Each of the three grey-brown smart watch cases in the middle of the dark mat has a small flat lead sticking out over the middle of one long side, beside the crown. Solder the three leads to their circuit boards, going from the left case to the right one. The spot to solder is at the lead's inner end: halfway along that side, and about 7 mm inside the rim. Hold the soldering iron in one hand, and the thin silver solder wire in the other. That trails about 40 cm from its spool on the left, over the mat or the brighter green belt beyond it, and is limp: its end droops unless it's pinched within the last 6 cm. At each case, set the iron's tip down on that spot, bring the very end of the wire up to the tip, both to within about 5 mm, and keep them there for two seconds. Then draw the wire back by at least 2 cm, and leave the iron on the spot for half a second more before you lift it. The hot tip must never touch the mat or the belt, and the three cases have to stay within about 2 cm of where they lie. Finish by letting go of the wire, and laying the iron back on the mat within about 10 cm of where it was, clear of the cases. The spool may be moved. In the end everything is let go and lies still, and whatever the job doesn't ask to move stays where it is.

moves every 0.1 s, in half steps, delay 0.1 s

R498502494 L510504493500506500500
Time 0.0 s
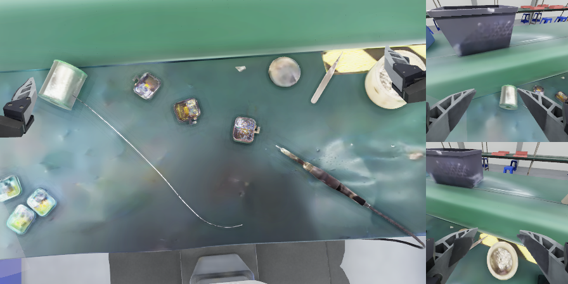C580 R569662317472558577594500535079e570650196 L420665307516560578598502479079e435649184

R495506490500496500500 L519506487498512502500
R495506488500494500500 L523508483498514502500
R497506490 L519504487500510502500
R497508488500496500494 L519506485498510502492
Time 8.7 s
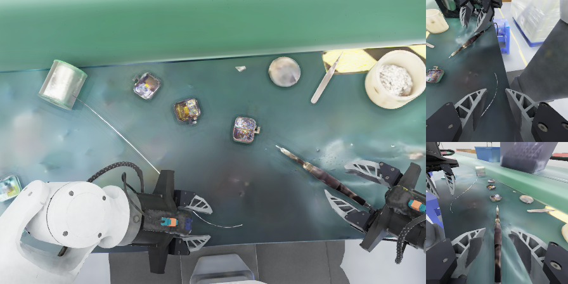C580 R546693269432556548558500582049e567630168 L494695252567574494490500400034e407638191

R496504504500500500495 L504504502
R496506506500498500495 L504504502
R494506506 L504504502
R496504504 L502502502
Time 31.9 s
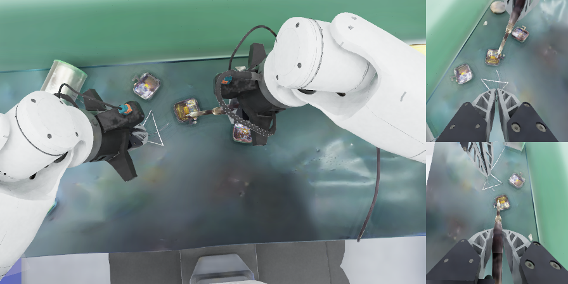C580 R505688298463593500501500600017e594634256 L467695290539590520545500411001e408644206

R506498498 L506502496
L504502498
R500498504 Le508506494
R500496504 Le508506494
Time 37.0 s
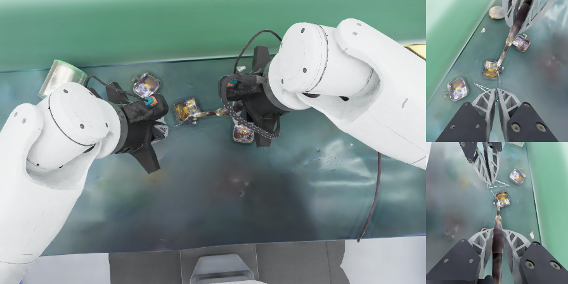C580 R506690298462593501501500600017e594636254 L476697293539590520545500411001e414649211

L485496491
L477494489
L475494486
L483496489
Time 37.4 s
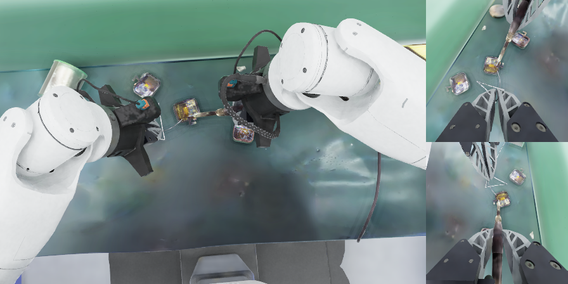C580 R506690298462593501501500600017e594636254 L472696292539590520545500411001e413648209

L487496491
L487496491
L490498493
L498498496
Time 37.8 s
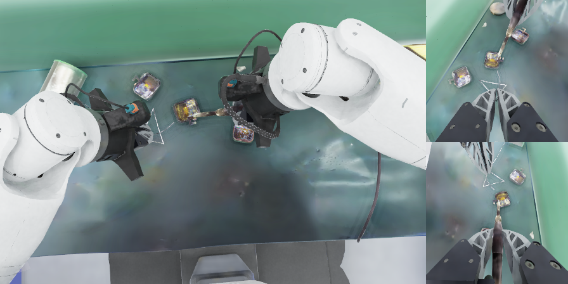C580 R506690297462593501501500600017e594636254 L469696291539590520546500411001e411647206

hold
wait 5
R504490500 L508500496
R510478499 L516498493
R514472501 L525498491
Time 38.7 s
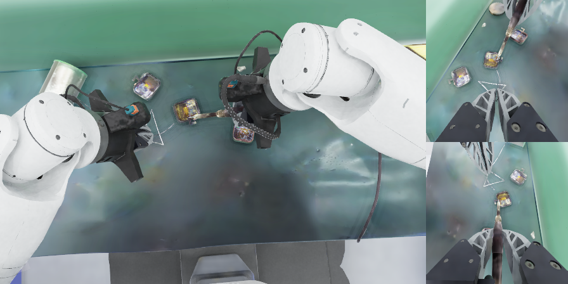C580 R506689297462593500501501600017e595635254 L470695290539590520545500411001e411647206

R512478505 L518498495
R518488501 L518498495
R526494498 L520500495
R530496496 L525500491
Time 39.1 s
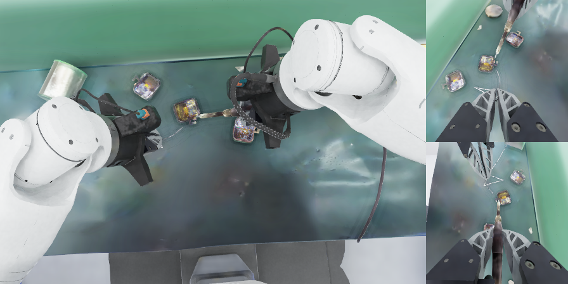C580 R510686296462593500501500600017e597633253 L474695288539590520545500411001e413647206

R530496496 L525500491e520510493
R520496499 L518500495e520510493
R520498499 L520500493
R526498498 L523500491
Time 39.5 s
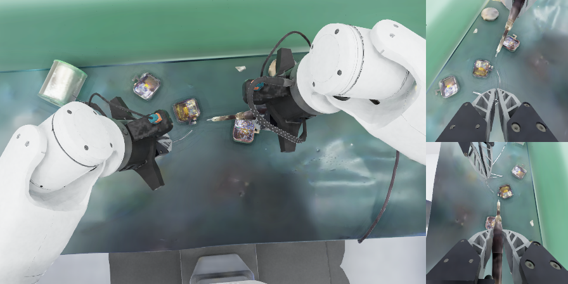C580 R514686295462593500501501600017e601631249 L478695287539590520545500411001e415649205

R532500496 L527500492
R530500496 L525500491
R522498497 L518500495
R520498499 L516500495e520508493
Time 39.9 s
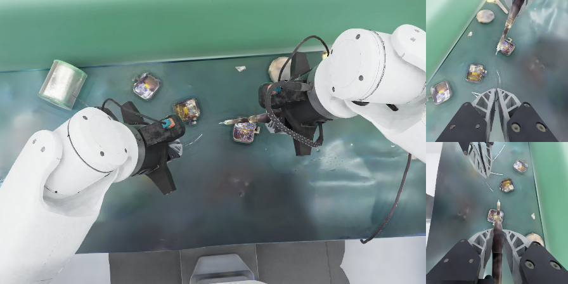C580 R520686293462593500501501600017e605629245 L482695285539590520545500411001e417650205

R522498499 L518500495e523510491
R524500497 L520500493
R522500497 L518500493
R518498499 L516500493
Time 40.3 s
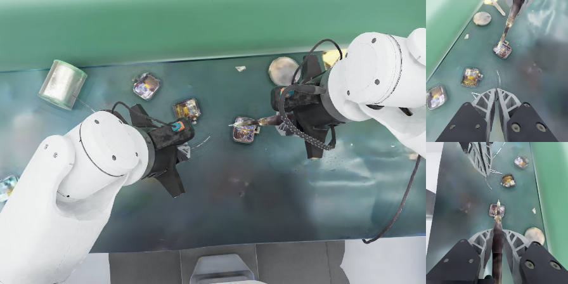C580 R524687292462593500501501600017e608626243 L485696284539590520545500411001e420651204

R516498501 L514500495
R514498501 L512500497e521508491
R512500501 L510500499e523508489
R512500501 L512500497
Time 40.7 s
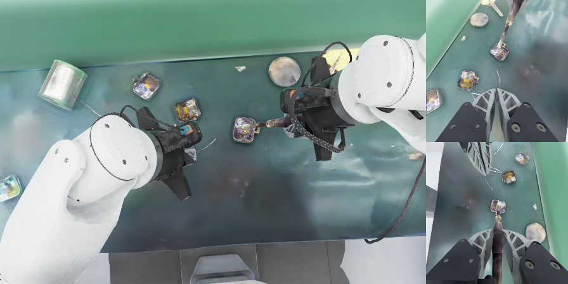C580 R527687292462593500501501600017e609625241 L488696283539590520545500411001e423652204

R512502501 L508500496
R510502501 L510500497
R510500501 L510500499
R510500501 L508500498e519506491
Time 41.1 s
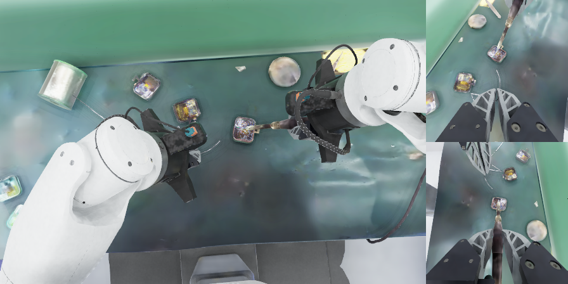C580 R529687291462593500501501600017e610624239 L489696282539590520545500411001e425653203

R510500501 L508500498e521506489
R510500501 L510500497
R510500503 L508500496
R510502503 L508500496
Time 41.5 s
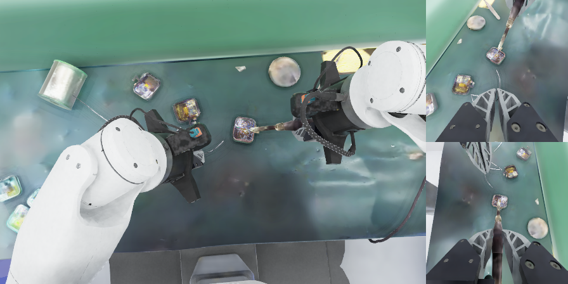C580 R530688291462593500501501600017e612622238 L491696282539590520545500411001e427654202

R510502501 L508500496
R512502501 L510500497e521504489
R512500503 L510500499e525504487
R508500502e498504494 L506500498
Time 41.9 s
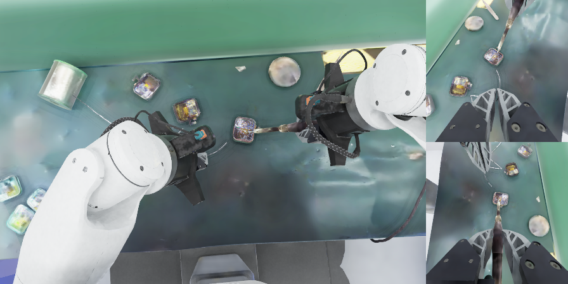C580 R532689290462593500501501600017e612621237 L492696281539590520545500411001e429654201

R504498504e496508496
hold
R500498504
R502498504
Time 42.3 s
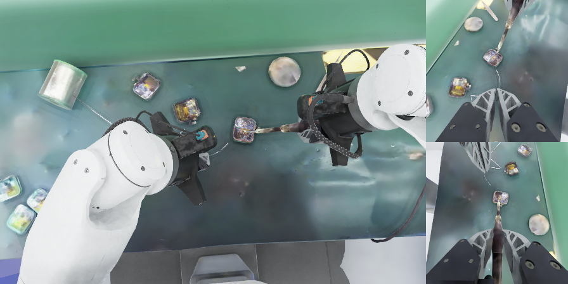C580 R533689290462593500501500600017e612622236 L493696281539590520545500411001e431655201

hold
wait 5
R500506498 L508500504
R500510498 L516502507
R500510500 L520500507
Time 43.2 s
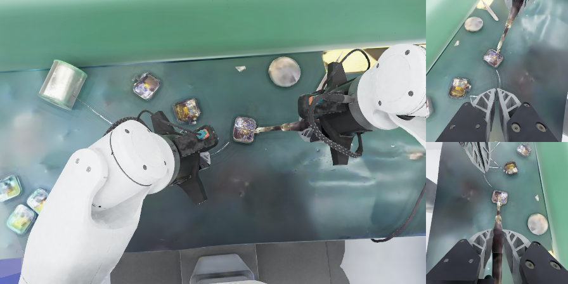C580 R533689291463593501501500600017e612622236 L494696282539590520545500411001e432655201

R500508500 L512500505e522506499
R500506498 L510500505e526506498
R500506498 L512502505
R500506498 L512502507
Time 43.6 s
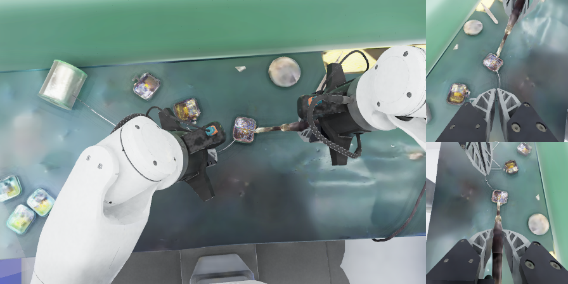C580 R533690291462593501501500600017e612622236 L496696283539590520545500411001e435656202

R500506500 L512500507
R500506500 L510500505
R500504500 L510500503e524504495
L510500505e530504494
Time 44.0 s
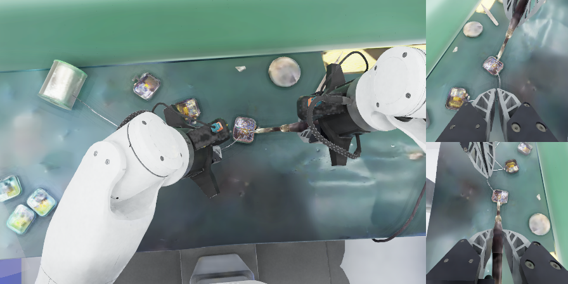C580 R533690291462593501501500600017e612623236 L498696284539590520545500411001e437657204

L510500503
L508500504
L510500505
L512500505e524502495
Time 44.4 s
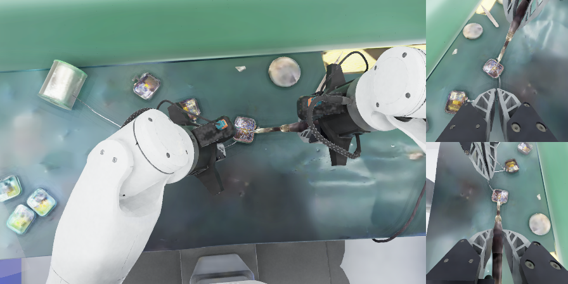C580 R533691291462593501501500600017e612623236 L500697285539590520545500411001e441657203

L506500502e527502492
L506500500
L506502502
L506502502
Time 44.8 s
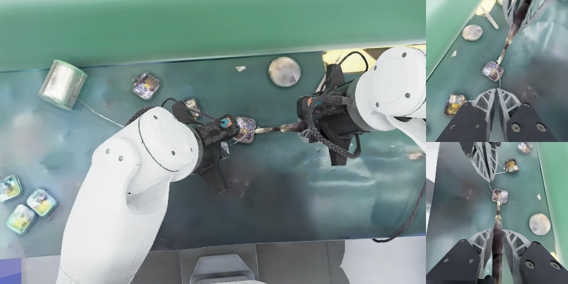C580 R533691291462593501501500600017e612623236 L501697286539590520545500411001e445658203

L508500502e524500493
L508500504e531500492
L506502500
hold
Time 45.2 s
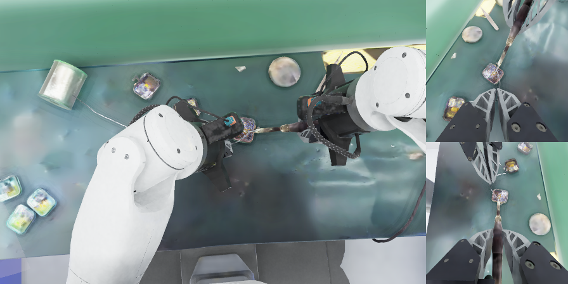C580 R533691291462593501501500600017e612623236 L502697287539590520545500411001e449658202

hold
hold
hold
hold
hold
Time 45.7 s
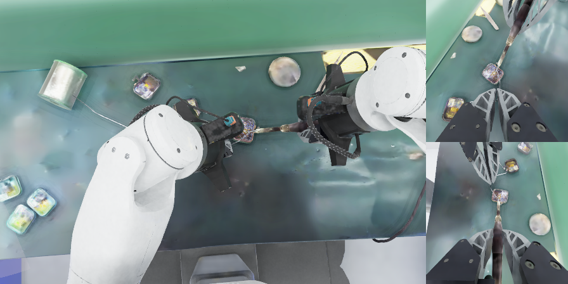C580 R533691291463593501501500600017e612623236 L502697287539590520545500411001e449658202

hold
hold
hold
hold
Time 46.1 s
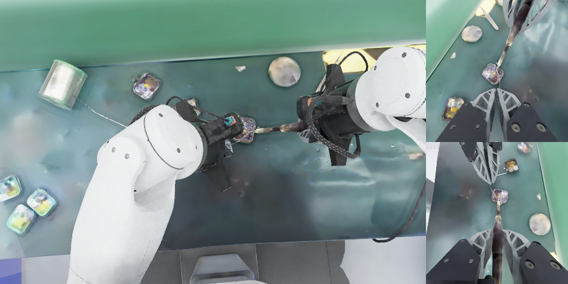C580 R533691291463593501501500600017e612623236 L502697287539590520545500411001e449658202

hold
hold
hold
hold
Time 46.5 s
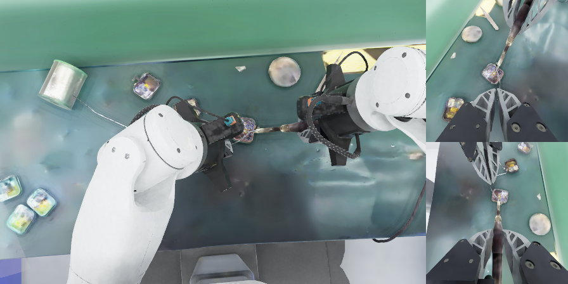C580 R533691291463593501501500600017e612623236 L502697287539590520545500411001e449658202

hold
hold
hold
hold
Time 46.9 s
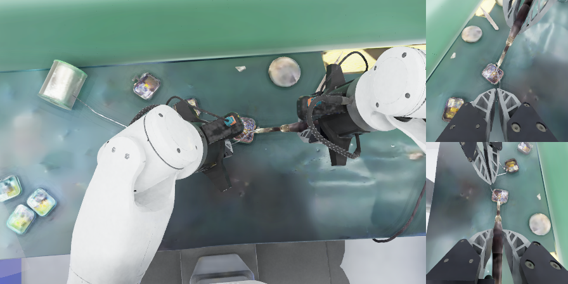C580 R533691291463593501501500600017e612623236 L502697287539590520545500411001e449658202

hold
hold
hold
L492498496
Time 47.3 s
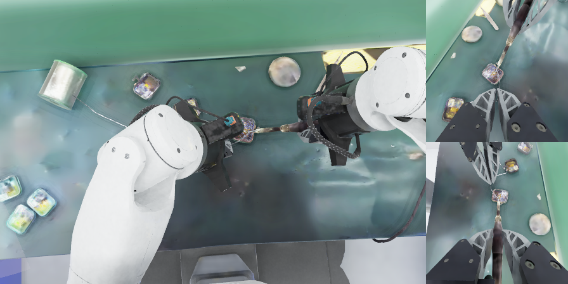C580 R533691291463593501501500600017e612623236 L502697287539590520545500411001e449658202

L484496493
L477494491
L475492488e499494476
L481494491e507496480
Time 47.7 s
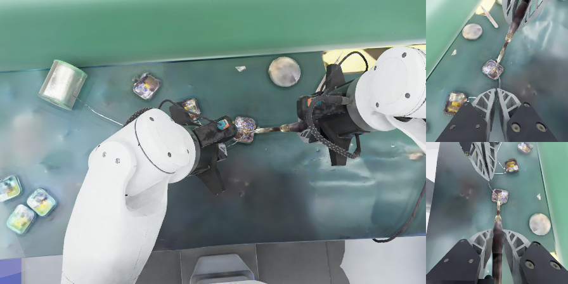C580 R533691291462593501501500600017e612623236 L499696285539590520545500411001e447657200

L486496493
L484496493
L488496495
L494498500
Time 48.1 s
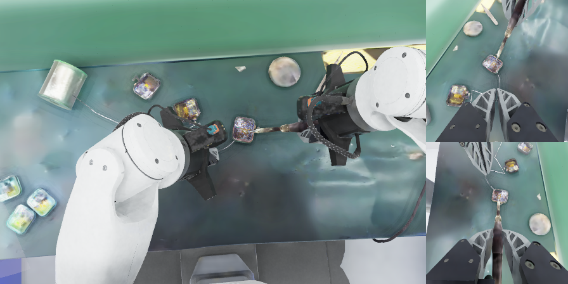C580 R533691291462593501501500600017e612623236 L496696283539590520545500411001e448657198

hold
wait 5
R504490496 L498500498
R508480492500502502490 L496500498502500496500
R510474493502504504490 L496502498502502496500
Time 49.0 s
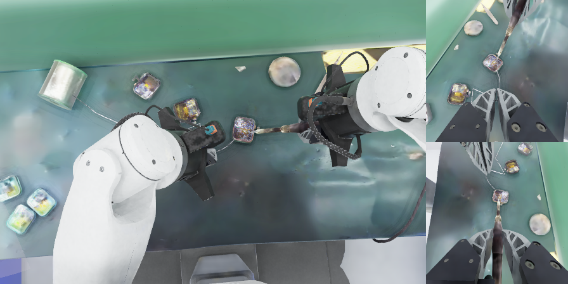C580 R533689290462592500501500600017e613621234 L496696283540589520545500411001e447656197

R513486487505514512490 L492504496502504496500
R513498479507522520490 L490504495502506492500
R520514467503522518490 L486506495502504492500
R520518465503520514490 L486506495502504494500e464494492
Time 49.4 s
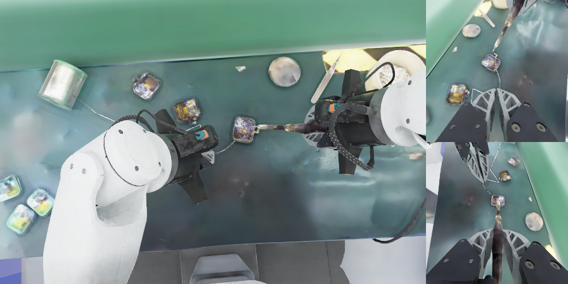C580 R534686288452587510513496599017e617614226 L495696282545587520541500409001e446655194

R516516469501516512490 L490504493e456494497
R514516467499516514490e496492434 L486504497502504498500
R512514471503520516490e485504417 L492502496504506492500
R512514473501518512490 L488506497502504494500
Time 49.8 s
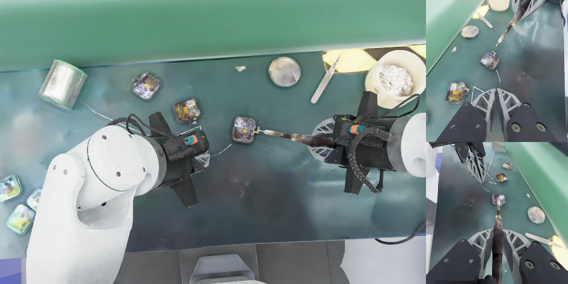C580 R537688284444580519526495597017e618609213 L493696281550584520538500407001e440654193

R512514473501516514490 L488506495500502496500e456492499
R511512477505518516490 L490506495502504494500e448490501
R515514477503518512490 L488508495502506498500
R515514479501518512490 L490508493500504496500
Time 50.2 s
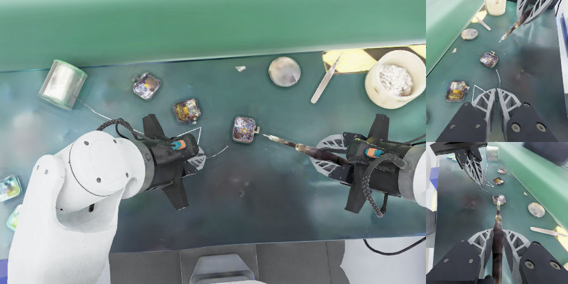C580 R538690279438573529537496593017e614610199 L491697281554581520535500406001e434653192

R513514483503518514490 L492506496502504494500
R513514483503516514490 L490506495502502496500e468490498
R511510487502512508490 L494506496e464490504
R511512491502512506490 L494508496500504500500
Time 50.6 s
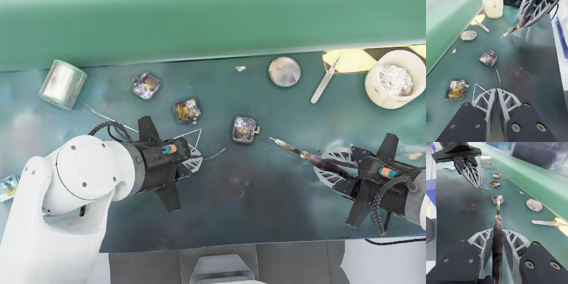C580 R540692276434566537548498588017e609610189 L490697280558579520532500405001e431651191

R508512492502512508490 L498506498
R509516489500510508490 L494508500500502498500
R507512490502510508490 L496506498500502496500
R504510492502508506490e479508479 L494508498e480492499
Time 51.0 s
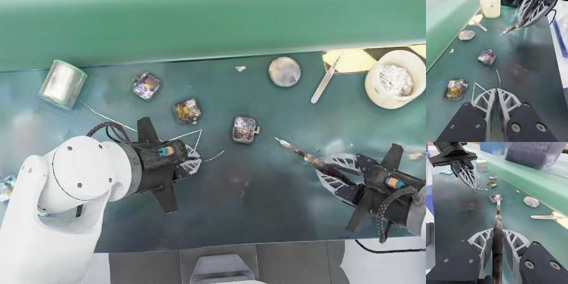C580 R541694274433561543554499584017e606611184 L490698279560578519530500405001e428651191

R502512492e485510485 L496508498e478492503
R502510498 L498508498
R502510498 L500506500
R502510498 L500506500
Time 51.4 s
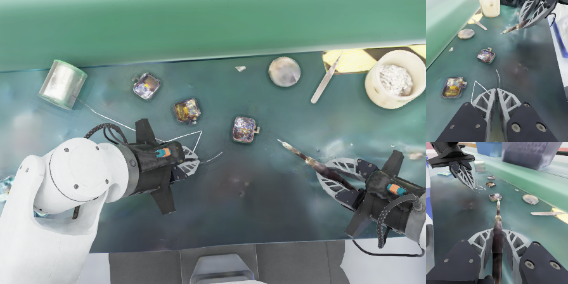C580 R542696273433559545556500583017e604612182 L489699279560578519530500405001e426650191

R502510498 L500506500
R502510498 L500506498
R502512498 L500508498
R502512498 L500508498
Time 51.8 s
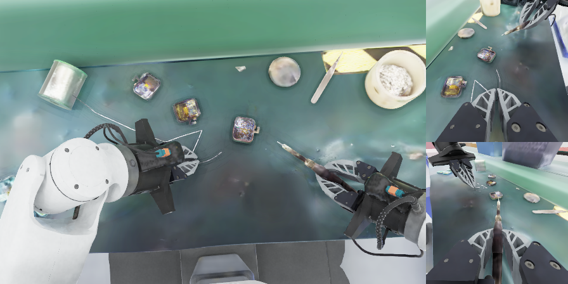C580 R542698273433559545556500583017e604613182 L489700279560578519530500405001e426650191

R502510500 L500506498e490496501
R502510500 L502506500e490496501
R502510498 L500508498
R502508498 L500506500
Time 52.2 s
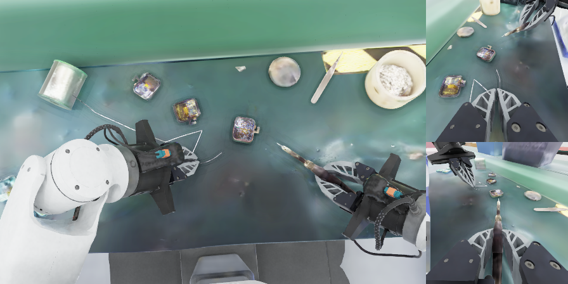C580 R542700272433559545556500583017e603614183 L489701279560578519530500405001e425649192

R502504500
hold
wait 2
R502504500
R502506500
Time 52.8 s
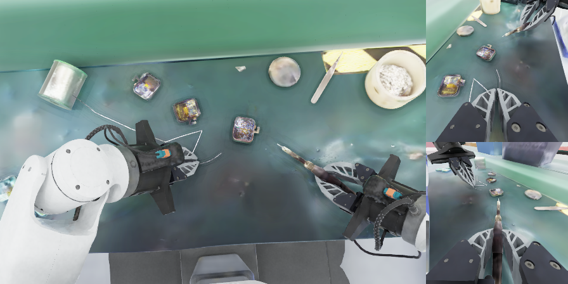C580 R542700272433559545556500583017e603614183 L489701279560578519530500405001e425649192

R500506500
R500506500
R500506500
R500508500
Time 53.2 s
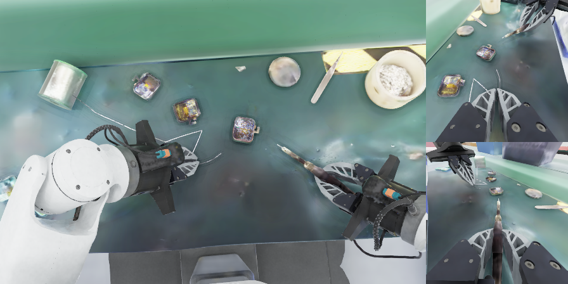C580 R542702272433559545556500583017e603615183 L489701279560578519530500405001e425649192

R500508500
R500500500
R500500500
hold
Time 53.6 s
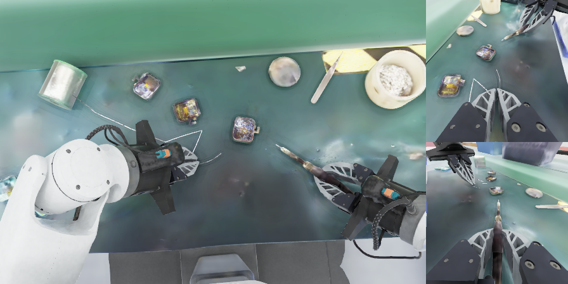C580 R542702272433559545556500583017e603615183 L489701279560578519530500405001e425649192

hold
R500500500500500500522 L500500500500500500519
R500500500500500500522 L500500500500500500519
R500500500500500500517 L500500500500500500511
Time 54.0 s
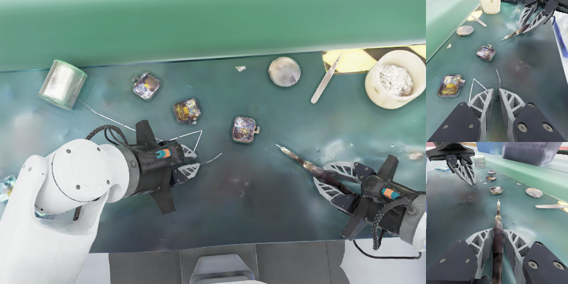C580 R542702272433559545556500583029e603615183 L489701279560578519530500405014e425649192

hold
hold
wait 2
R504486498 L496486500
R508472494 L494470498
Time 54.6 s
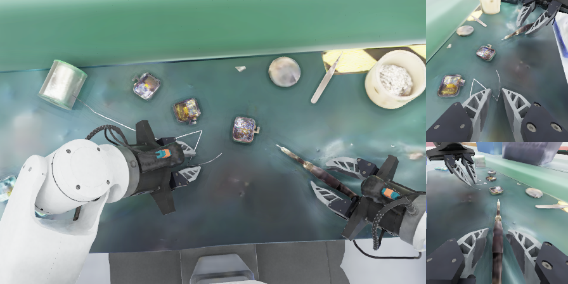C580 R542702272433559545556500583038e603614183 L489701279560578519530500405020e424649192

R513446489 L486444497
R519426485 L482424495
R521424483 L480420497
R521432483e461470448 L482426497e451480515
